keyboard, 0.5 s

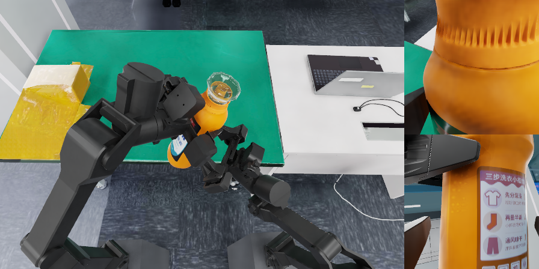R 14 473 252, -70 -60 40, 36 19 91, 86. L 14 417 277, 71 50 49, 50 13 -85, 78. Camera 873, 1 88 48, 100 -1 0

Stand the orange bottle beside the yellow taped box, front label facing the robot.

R> d69 f20 w24 k2 e13 j3 L> a30 f31 w93 i3 q14 l2 x40
